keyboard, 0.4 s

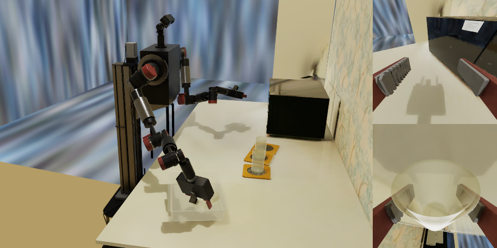R 72 858 1348, 31 91 27, -79 9 61, 62. L 360 642 2323, 68 31 66, 69 1 -72, 70. Base. Head 0 48. Camera 890, 0 34 94, 100 0 0

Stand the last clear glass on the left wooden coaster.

R> a1 r20 w3 x8
